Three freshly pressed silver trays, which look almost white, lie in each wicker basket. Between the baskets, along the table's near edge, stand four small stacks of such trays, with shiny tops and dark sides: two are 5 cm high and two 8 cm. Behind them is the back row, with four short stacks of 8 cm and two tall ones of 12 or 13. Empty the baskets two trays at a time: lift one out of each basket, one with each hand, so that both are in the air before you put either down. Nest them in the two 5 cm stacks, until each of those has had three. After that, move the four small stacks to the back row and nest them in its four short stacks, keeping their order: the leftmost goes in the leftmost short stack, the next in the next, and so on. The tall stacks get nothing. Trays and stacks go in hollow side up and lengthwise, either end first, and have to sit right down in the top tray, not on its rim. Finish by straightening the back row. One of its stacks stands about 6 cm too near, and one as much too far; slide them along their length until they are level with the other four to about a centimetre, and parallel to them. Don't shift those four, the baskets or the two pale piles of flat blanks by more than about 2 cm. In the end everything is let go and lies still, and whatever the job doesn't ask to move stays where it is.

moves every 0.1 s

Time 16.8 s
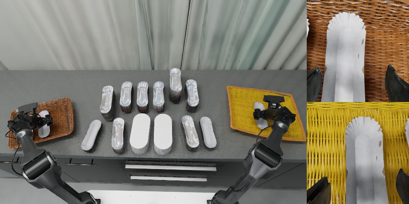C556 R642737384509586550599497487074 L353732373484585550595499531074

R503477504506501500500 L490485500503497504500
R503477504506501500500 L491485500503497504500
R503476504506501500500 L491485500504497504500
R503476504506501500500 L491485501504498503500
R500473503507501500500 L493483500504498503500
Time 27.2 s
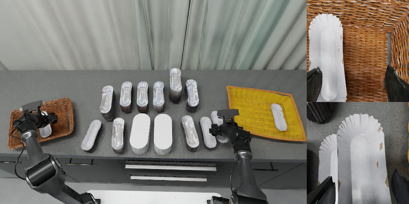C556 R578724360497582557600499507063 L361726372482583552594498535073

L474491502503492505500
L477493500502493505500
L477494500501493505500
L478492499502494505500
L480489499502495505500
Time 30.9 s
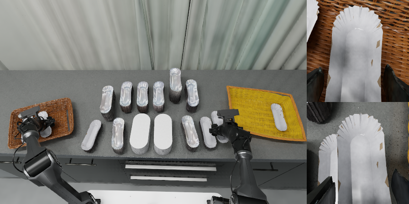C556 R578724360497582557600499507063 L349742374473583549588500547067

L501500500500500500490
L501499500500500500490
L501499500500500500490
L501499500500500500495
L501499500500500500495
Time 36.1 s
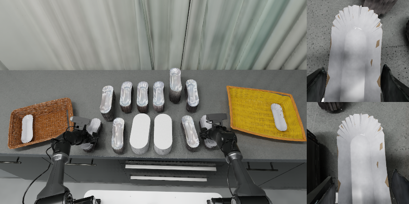C556 R567733359497584555600500506063 L419733356512583555598500478063

R497513504 L498510503503499502500
R498506504 L497504504503499501500
R498502503 L497501503
R498500502 L497500503
R498500502 L497499503
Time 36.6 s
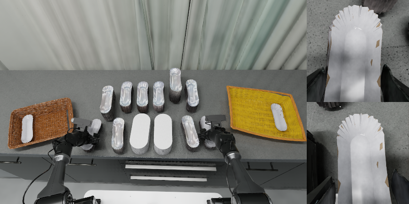C556 R567735360497583556600500506063 L419735356512582556598500479063

R498500502501500500514 L496499502501500502514
R498500501501500500511 L497499502501500502511
R499500501501500500506 L497499502501500502506
L497499502
L498500501
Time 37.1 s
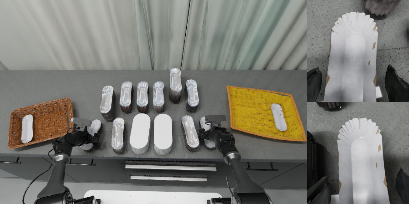C556 R567735360497583556600500505074 L419735357511581557598501480074

hold
R507482504502500500500 L493482504502499501500
R515465508504501499500 L487465509504497501500
R527453509504501499500 L476454508504495501500
R534447507503502500500 L468452504502493500500
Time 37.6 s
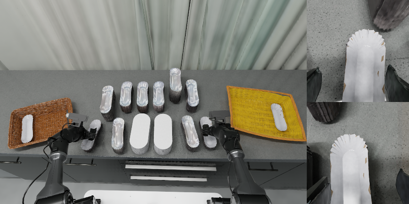C556 R572727363499581558600498504074 L413726360508580560598504482074

R538456505502502500500 L465464500501492500500
R538466504502501500500 L465476499500492499500
R536474505502501500500 L468486499499493499500
R537483507502501500500 L466492500499493499500
R538488508 L465493502500494500500
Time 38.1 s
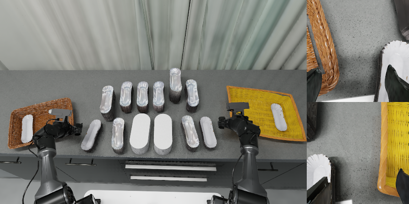C556 R589716366503580560600496501074 L398718360501580560600504493074

R538491509502501500500 L464493503500495500500
R538491509 L465493504501495499500
R538491510503501501500 L465492504502495499500
R537491509504500501500 L466492504502495499500
R537490509504500501500 L466492504502495499500
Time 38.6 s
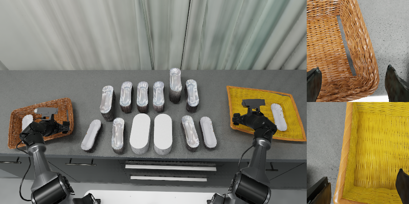C556 R607715370506579561600494498074 L382718362495580559600505501074

R537489510504500501500 L466493504502495499500
R536487510504501501500 L467493503502495499500
R536487509504501501500 L467493503503495499500
R536487509505500501500 L467493504503494499500
R534486508505500501500 L468492504503494499500
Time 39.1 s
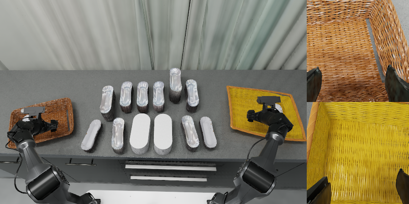C556 R625716374509578562600492495074 L367719364490580559599505509074

R534486508505500501500 L467492504503494499500
R534485509506500502500 L466491503503494500500
R532484508506500501500 L468491503503494500500
R533484509506500501500 L468490503504494500500
R533484509506500501500 L466490503504494500500
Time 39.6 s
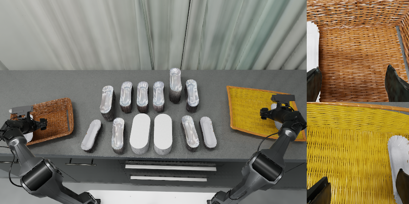C556 R643718378512577563599492492074 L352721366485580558598505517074

R531483508506500501500 L467489503504494501500
R530486507506500501500 L467487503504494501500
R529488507506500501500 L467485503505494501500
R526488506506499502500 L469484502505494501500
R514483504506499502500 L480483500504495501500
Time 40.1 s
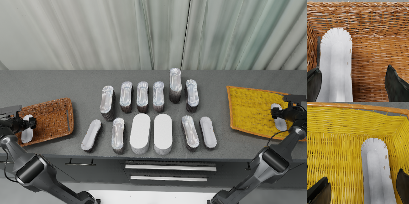C556 R659724381513577563599493489074 L337724368480579558597506525074

R509481502506498502500 L487487499503496500500
R506479502506498501500 L491490497502496499500
R506479503506498501500 L491492496502496499500
R504478502506499502500 L492491496502497499500
R501476502506499502500 L494487496502497500500
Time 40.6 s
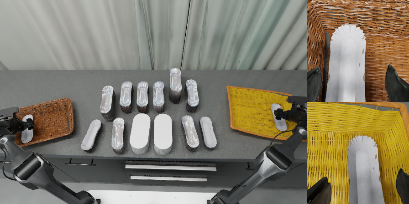C556 R665729382512577562599494489074 L332729368481581556596503529074

R499474501506499501500 L495484497502498500500
R499472501506499501500 L497483497502498500500
R498471501506499501500 L497483496502498500500
R499471500506499502500 L497484496503498500500
R498471499506499502500 L498483496503498501500
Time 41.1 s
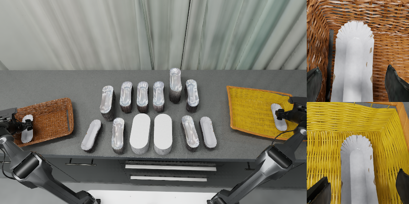C556 R668731383511578562599495488074 L329732367481582554595502531074

R495469499506499501500 L499480497503498501500
R493468499506499501500 L501477498503499502500
R491466500506499500500 L502476498504499502500
R491465500507498500500 L502476498504499502500
R491465500507498500500 L502476498504499502500
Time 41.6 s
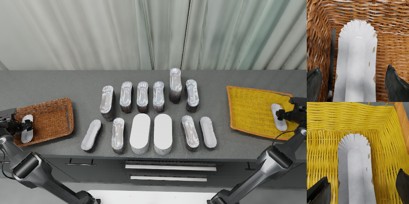C556 R669732383511578562599496488074 L329732367481582554595502531074

R491465500506498500500 L503479498503499501500
R492468500506498499500 L502483499
R495474500504499499500 L502490500
R497485500503499499500 L501496500
R499496500
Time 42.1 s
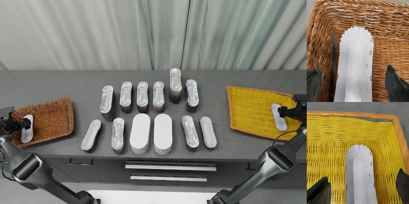C556 R667723383510574566599496489074 L329727366479581556595502532074

hold
R500504500
R500504500
R500503499
R500503499
R500503500
hold
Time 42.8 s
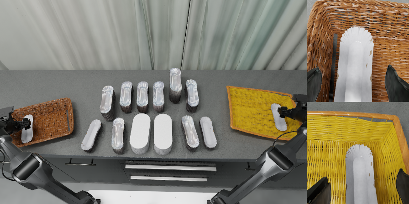C556 R667723383510574566599496489074 L329727366480581556595502532074

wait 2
R500512503 L500509502
R500523506 L500518505
R502535507 L500527505
R502541507 L499534505
R501535506 L499529505
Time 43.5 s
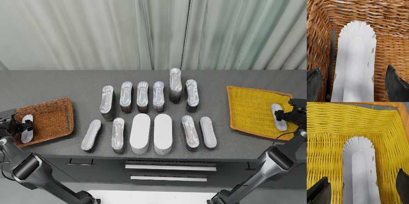C556 R667734383510574566599497489074 L329733367480580556594501533074

R500532505 L500526504
R499529505 L500524504
R499524505 L500521503
R498521504 L501519503
R498513504 L501513502
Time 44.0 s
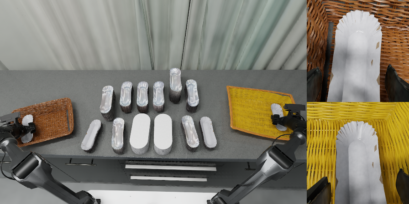C556 R668743384511574567599496488074 L329740367480580556594501533074

R497507504 L501509502
R497504503 L501507502
R496503503 L501507502
R496503503 L502507501
R496503503 L502506501
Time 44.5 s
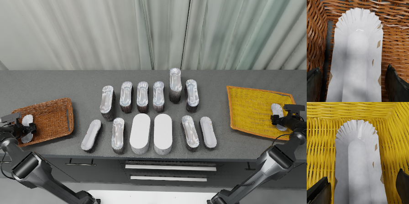C556 R668744384511574567599496488074 L329741367479580556594501533074

R497503503500499500495 L502503501500501500495
R498502502500500500495 L501501501500501500495
R499502501500500500490 L500500501500501500490
R500501500500500500490 L500500500500500500490
R500500499500500500490 L500499500500500500490
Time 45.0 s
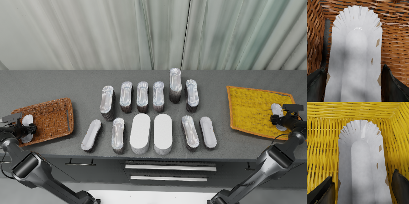C556 R667745385510574567599496489064 L329742368480580556595501532063

R500500499500500500490 L500499500500500500490
R500500499500500500495 L500499500500500500495
R500500499500500500495 L500499500500500500495
R502485501501500499495 L503492500501501500495
R503470502502500498505 L506486500501503500505
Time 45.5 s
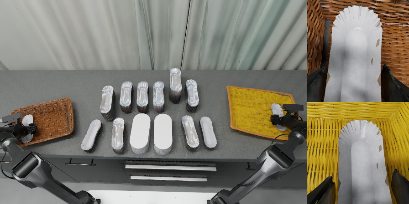C556 R667744385510573567599496489063 L330742368480580556595501532063

R504461503502500498500 L508482499501504501500
R499455499500500500500 L516472498500506501500
R494452495499500502500 L521464497500507501500
R484448491 L527460496500509500500
R478445490 L530461494500509500500
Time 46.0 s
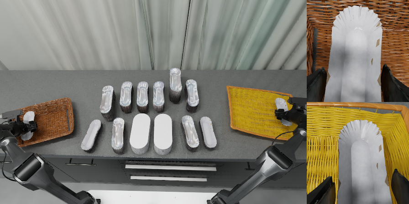C556 R665729384509574567599498489063 L337731367485580558597501524063

R469455489500499499500 L531468493499509500500
R462469488500498499500 L532475493499508501500
R463483490 L529484494499507500500
R463493491499498500500 L530493493499506500500
R464497491500498499500 L532498493498506499500
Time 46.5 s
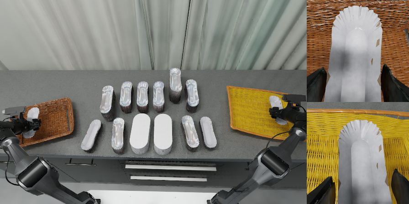C556 R650719379506575566600498492063 L348721365489580560599502515063

R468498492 L531500494498505499500
R467498492501498499500 L532501495499505499500
R464499492 L533504495499505499500
R467500493501498500500 L529506495499504499500
R466501493 L529506496500504499500
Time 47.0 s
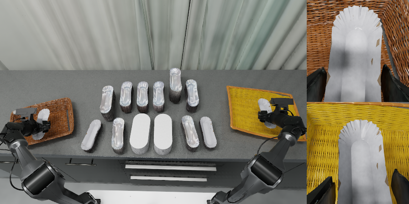C556 R635718375504575566600498496063 L361721363494580559600502508063

R464502493501498500500 L530506496500504499500
R467503493 L528506497500503499500
R466504493501498501500 L529506497500504499500
R465505493 L530507497500504499500
R468506493500498501500 L528508497499504498500
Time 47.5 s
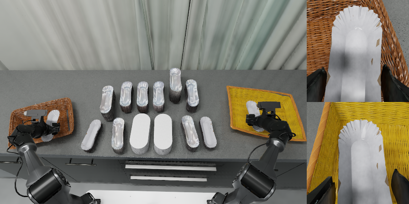C556 R619717370502573568600498499063 L374720361497580560600503502063

R467506493 L529508498499505498500
R465507493499499502500 L530509497499506498500
R468507494 L528509497499506498500
R468509493498499502500 L529509497499506498500
R467511492498498501500 L530509497499506498500
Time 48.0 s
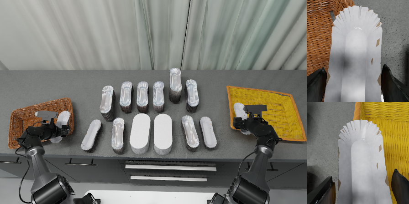C556 R602716367498572569600499503063 L386720359502579561600503493063

R470512493497498501500 L528510498499505498500
R469514493497499501500 L529511498498505498500
R470515494 L529511498498505498500
R473516494 L527511498498505498500
R484515498 L517511498498503498500
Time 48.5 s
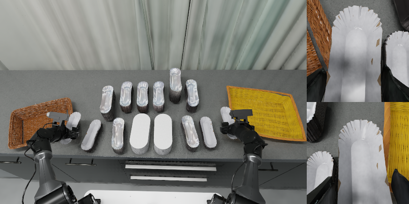C556 R587717362495572569600501507063 L398720357507579561599504484063

R489515500498501500500 L513511499497502498500
R492515501 L512511499497501498500
R492515501 L512511500497501498500
R493514502 L510511499497501498500
R496514503497501499500 L507512499497501498500
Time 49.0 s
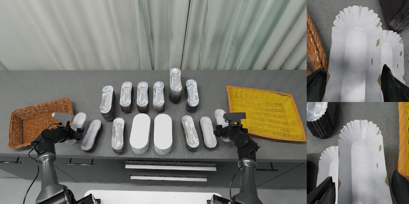C556 R580719360493572569600502507063 L404720357510578561598503480063

R498513503497501499500 L505512500497500499500
R499513503497501498500 L505512500497500499500
R499512504498501498500 L505512501497500499500
R500512504498501498500 L504512500496500498500
R501512505498501498500 L502512501496500498500
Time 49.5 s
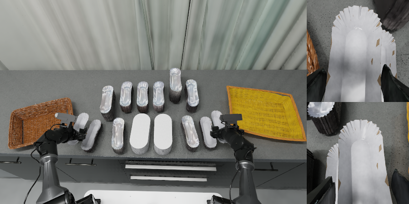C556 R576720359492572569600503508063 L407720356511578561598503479063

R504511505498501498500 L500512501496500499500
R506510506498501498500 L499512500496500499500
R507510506498501497500 L499512500496500499500
R507510507498501497500 L498512500496499499500
R507509507498501498500 L498512501496499499500
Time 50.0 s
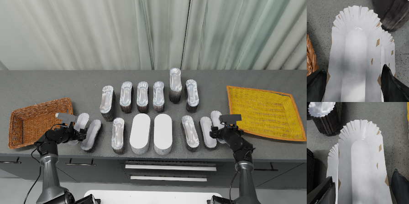C556 R576721359493572569600502508063 L407721356511579561598504479063

R506509506497501498500 L498511501497499498500
R504508504 L498509501
R503503503 L499505501
R502499502 L499502501
R501497502
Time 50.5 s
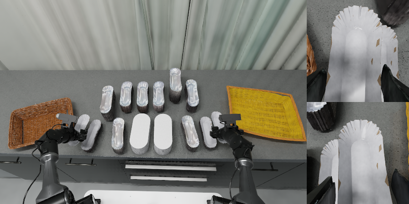C556 R578723360495574567600501507063 L407723356511580559598502479063

R500498501
hold
hold
hold
R489503500 L511502500
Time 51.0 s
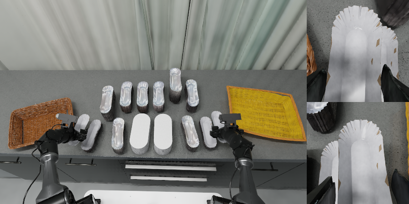C556 R577723360495574567600501507063 L407723356511580559598501479063

R477505500501501501500 L522505500
R471512499 L529511501
R471519497 L530514500500500501500
R480522497 L520517500
R489523499 L511519500
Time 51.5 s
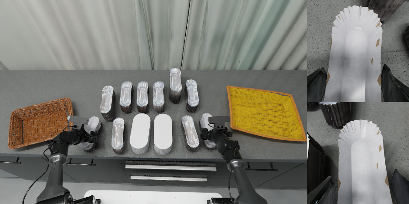C556 R567729360494574567600502506063 L418730356513581558598500479063

R497520500 L504515501
R501516500 L501511502
R502509500 L501505502
R502505500 L500502502
R501503500
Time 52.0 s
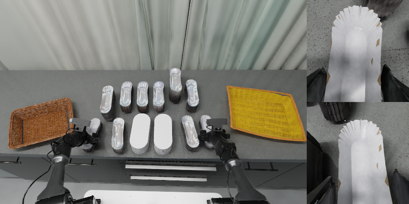C556 R566733360495573568600502505063 L418734356512580559598501480063

R501503499
R501503499501500498514 L501500500500501502514
R502503499501500499511 L501500500500500502511
R502502499500500499506 L500500500500500501506
hold
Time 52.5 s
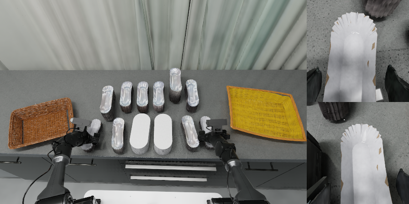C556 R566734360495573568600502505074 L418734357511580559598501479074

hold
hold
R497485500502499500500 L499494499501500501500
R493471501504499500500 L499488498502501500500
R492468501505499500500 L499486498
R486465493504498500500 L499479496505502499500
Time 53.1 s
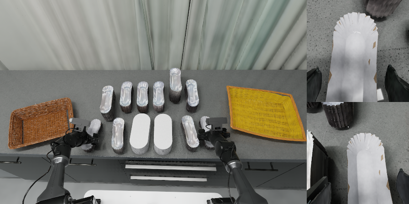C556 R564728360495571570600501507074 L418732356511580559598502479074

R481465485503497500500 L500473495508502498500
R473471480504496501500 L501475494510503497500
R470478480505496501500 L502481495510503496500
R471485483506497501500 L503488495509503496500
R483492489504499500500 L504493497505502497500
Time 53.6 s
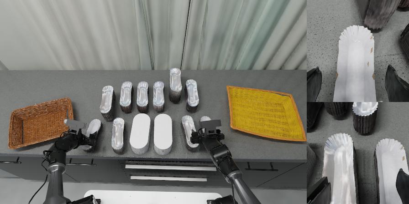C556 R553719354489567574599502513074 L417725354514572568597503477074

R488497491503500500500 L504495497504502497500
R489499491502499499500 L503496498504501497500
R488499491502499499500 L504497497504502497500
R490499492502499498500 L504497498504502497500
R494499494502499498500 L504497499504501497500
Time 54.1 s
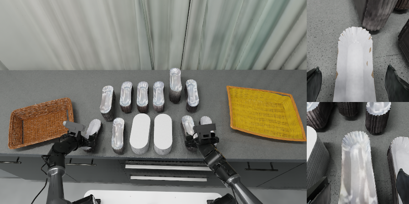C556 R546718350487564576599503515074 L417725353515569571597503476074

R496499495 L504497499503501497500
R497500495 L504496499503501497500
R497500495502500497500 L503496499503501497500
R498500495502500497500 L503496499503501497500
R501500497502501497500 L504497500502501496500
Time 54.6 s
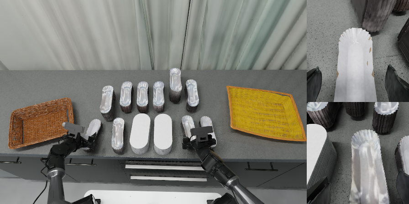C556 R542718348484562577598504517074 L416725353516566573597504475074

R504499499501501497500 L505497500501501496500
R506499500501502496500 L506497500501501496500
R507500500500501496500 L506498499500501497500
R507500500500502496500 L505498499500501497500
R507500500500501496500 L504499499
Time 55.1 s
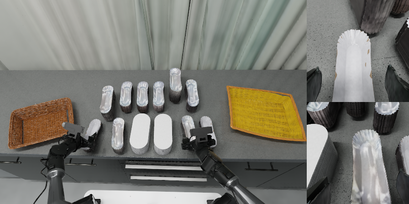C556 R543718348485562577599503516074 L417724353518565574597502475074

R506500500500501497500 L503499500
R504499500
R502499500
hold
hold
